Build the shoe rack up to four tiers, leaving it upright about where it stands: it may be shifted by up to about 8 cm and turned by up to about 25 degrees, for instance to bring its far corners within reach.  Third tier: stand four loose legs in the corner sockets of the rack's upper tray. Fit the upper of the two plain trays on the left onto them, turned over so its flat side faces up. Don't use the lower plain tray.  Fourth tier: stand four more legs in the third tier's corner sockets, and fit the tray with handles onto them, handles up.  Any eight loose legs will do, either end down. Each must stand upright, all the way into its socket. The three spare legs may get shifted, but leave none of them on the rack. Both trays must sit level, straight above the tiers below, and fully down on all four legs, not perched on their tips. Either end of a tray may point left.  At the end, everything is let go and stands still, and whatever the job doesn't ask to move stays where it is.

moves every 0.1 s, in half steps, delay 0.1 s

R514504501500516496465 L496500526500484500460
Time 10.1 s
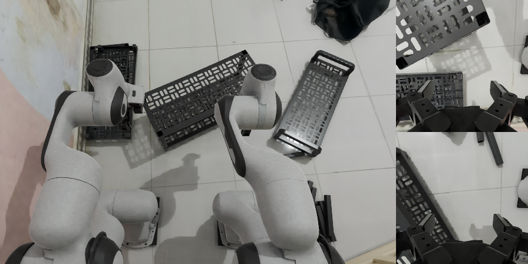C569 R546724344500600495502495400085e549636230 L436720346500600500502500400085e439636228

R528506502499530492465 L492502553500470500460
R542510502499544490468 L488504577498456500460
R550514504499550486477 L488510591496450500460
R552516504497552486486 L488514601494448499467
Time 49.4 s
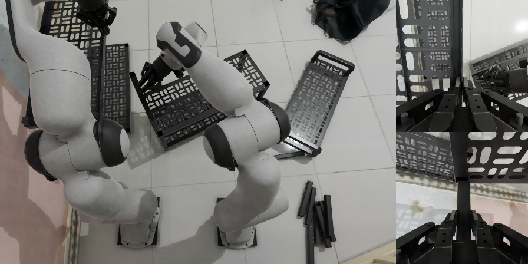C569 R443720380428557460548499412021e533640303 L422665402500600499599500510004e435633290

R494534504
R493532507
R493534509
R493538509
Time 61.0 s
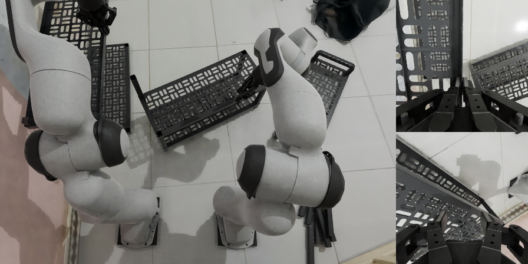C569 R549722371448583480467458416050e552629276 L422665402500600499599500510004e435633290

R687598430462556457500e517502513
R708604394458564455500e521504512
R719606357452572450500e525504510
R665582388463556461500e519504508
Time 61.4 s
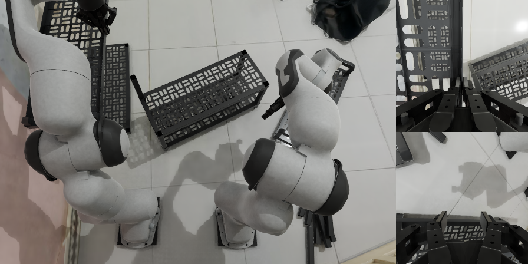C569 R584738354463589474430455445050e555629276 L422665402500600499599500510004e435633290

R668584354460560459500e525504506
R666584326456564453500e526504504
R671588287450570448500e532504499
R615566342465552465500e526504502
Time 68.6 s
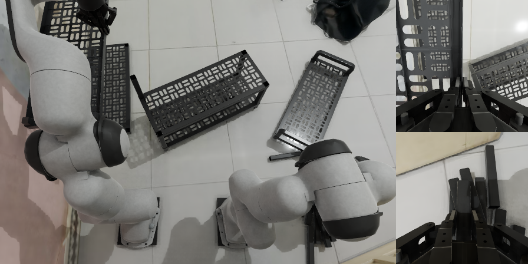C569 R648777257496582443400501509021e578634271 L422665402500600499599500510004e435633290

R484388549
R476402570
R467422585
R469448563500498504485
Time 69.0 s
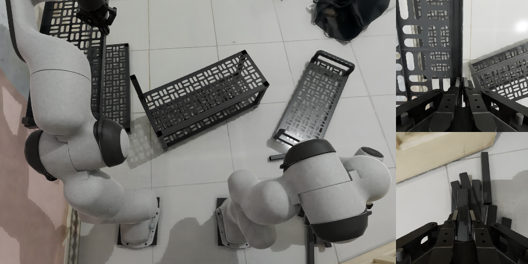C569 R647765266497582443400502509006e570631270 L422665402500600499599500510004e435633290

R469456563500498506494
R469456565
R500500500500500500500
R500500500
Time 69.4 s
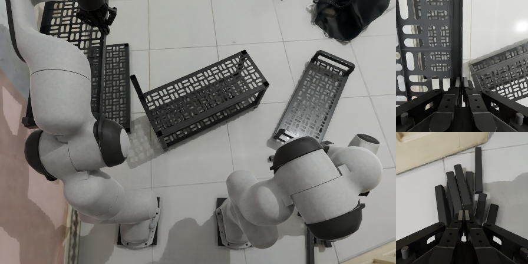C569 R644762275497582443400501507001e566630271 L422665402500600499599500510004e435633290

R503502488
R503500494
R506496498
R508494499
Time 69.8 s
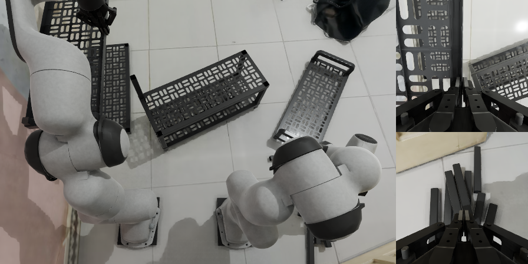C569 R643763273497582443400501507001e566630271 L422665402500600499599500510004e435633290

R508494497
R535506491500498502536
R561520485500494502536
R579530481500492502534
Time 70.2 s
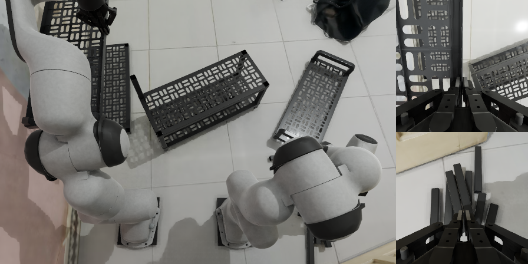C569 R645764272498582443400502507012e568631271 L422665402500600499599500510004e435633290

R591540480499490506525
R597546480499488506517
R595546482499488508509
R580556471499490506500
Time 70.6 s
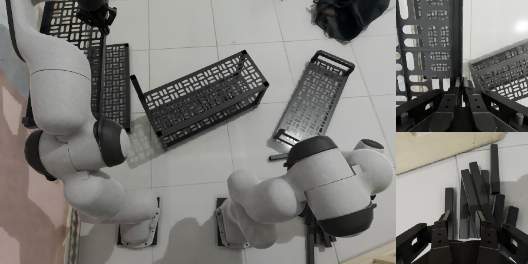C569 R656769269501582443400502502037e577634273 L422665402500600499599500510004e435633290

R563566463499492506500
R545556466499494506500
R529554467498496504500
R524548470
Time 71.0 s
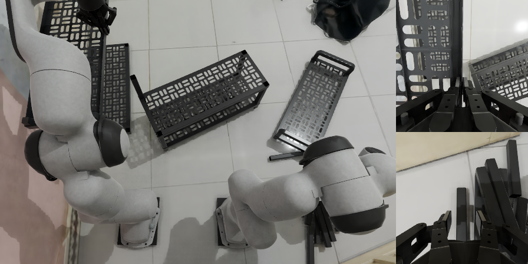C569 R662778264500582443400500500037e586638274 L422665402500600499599500510004e435633290

R520532478
R516526481
R517522485
R517514489
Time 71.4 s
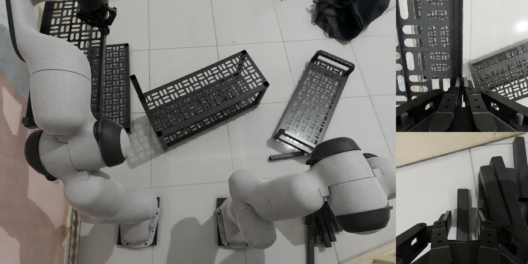C569 R662783261500582443400500499037e590640274 L422665402500600499599500510004e435633290

R515508493
R515510491
R517514489
R515512489
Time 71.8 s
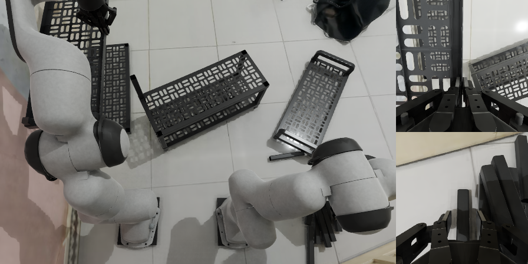C569 R663785260500582443400500499037e592641274 L422665402500600499599500510004e435633290

R515516487
R515516487
R515516489
R517516489
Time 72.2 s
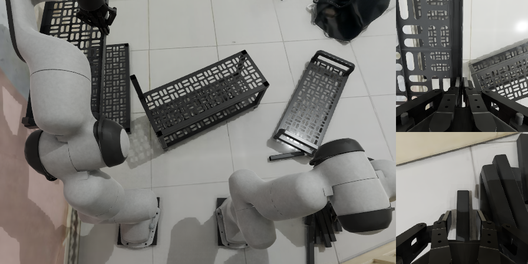C569 R662787258500582443400500499037e593642274 L422665402500600499599500510004e435633290

R517516487
R515518487
R515514489
R515508493
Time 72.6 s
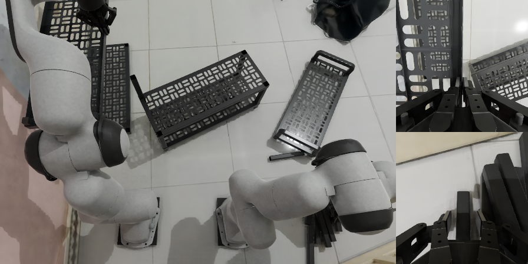C569 R663789257501582443400500499037e594643274 L422665402500600499599500510004e435633290

R514508495
R512508495
R510508495500500500463
R506508496500500502463
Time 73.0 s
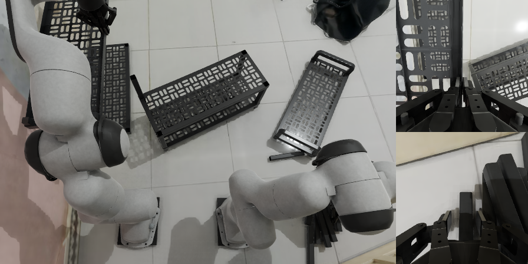C569 R664789257501582443400500499034e595643274 L422665402500600499599500510004e435633290

R502506498500500502466
R502502500500500502475
R500498502500500500479
R500498502500500500479
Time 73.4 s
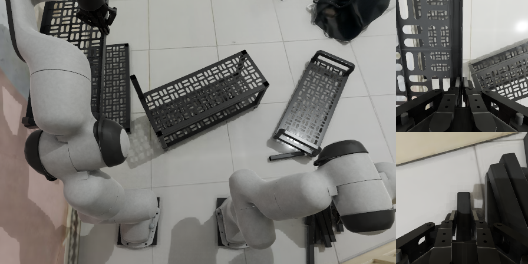C569 R665790256500582443400500499021e596644274 L422665402500600499599500510004e435633290

R498498504500500500479
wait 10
R498476502
R498452502
R495416512502498502490
R490382521504494502490
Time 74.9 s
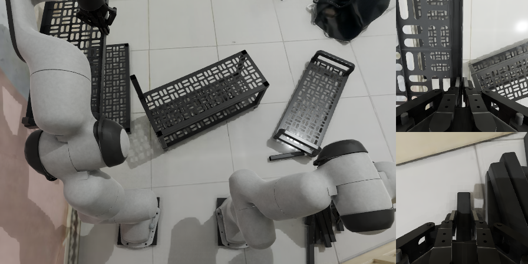C569 R665788257501582443400500499021e594643274 L422665402501600499599500510004e435633290

R479380542508488503490
R465392557510482503490
R453412566512480505490
R454438548508484505490
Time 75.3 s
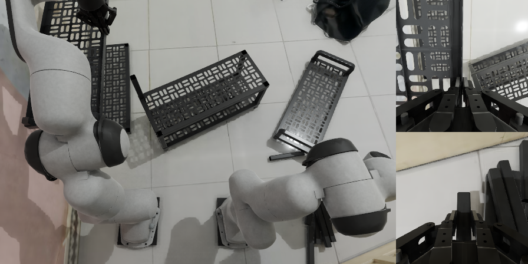C569 R665774267505585448400501492021e584637273 L422665402500600499599500510004e435633290

R454446548509484507490
R456446550511482507490
R455442560513480507490
R462448545510484505490
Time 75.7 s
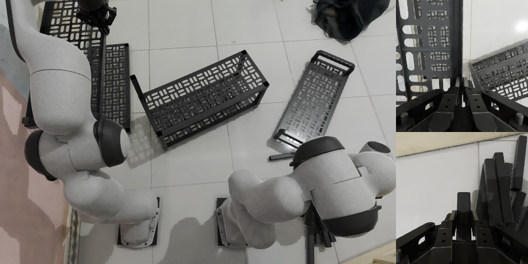C569 R661769277507588453401500485021e576633273 L422665402501600499599500510004e435633290

R460444547510482503490
R456444552512482505490
R453442560514480505490
R460450546510482505490
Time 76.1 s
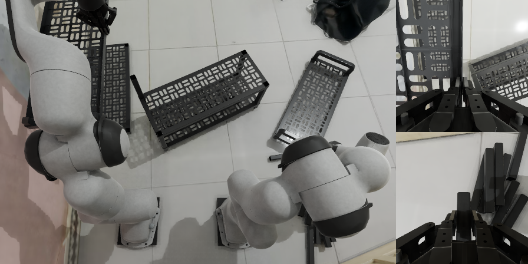C569 R658763287509591460403500477021e569631272 L422665402501600499599500510004e435633290

R456448546510480505490
R450448546513480507490
R442444553515478507490
R451452538510482505490
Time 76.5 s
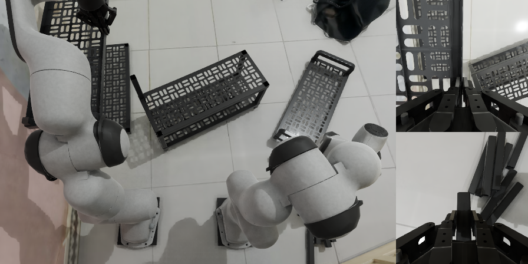C569 R652757298511594468406500467021e561629271 L422665402501600499599500510004e435633290

R447450539510480505490
R443450541511478507490
R436448549513476509490
R447454537511480507490
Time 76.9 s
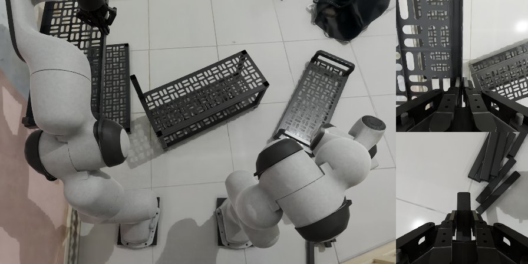C569 R646752308511596475409500458021e555629269 L422665402501600499599500510004e435633290

R443452537511480507490
R441452537511478509490
R434450546513476509490
R445456533511480507490
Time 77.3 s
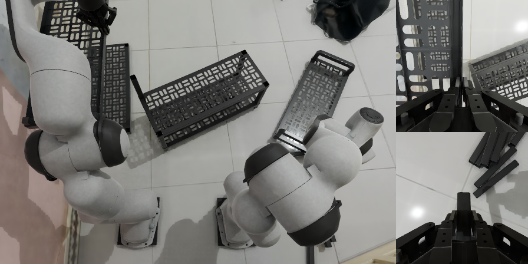C569 R641747315510598481413499450021e550628267 L422665402501600499599500510004e435633290

R441456533511480507490
R435456534511478509490
R427454540513476511490
R438460529511480509490
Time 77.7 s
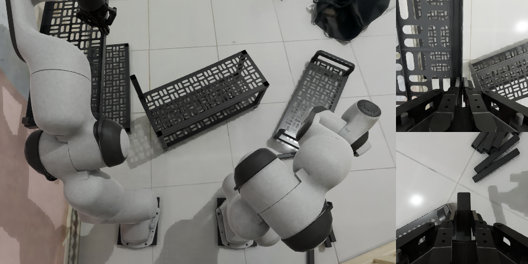C569 R633742324507599488418499442021e545628264 L422665402501600499599500510004e435633290

R436460527511480509490
R432460530511478509490
R425458536513476511490
R438462525511480509490
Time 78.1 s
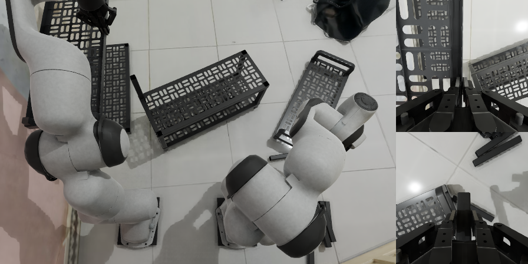C569 R625738331503600494424499435021e541628261 L422665402501600499599500510004e435633290

R434462526511478509490
R432460526511478511490
R422458533513476513490
R438464523511480511490
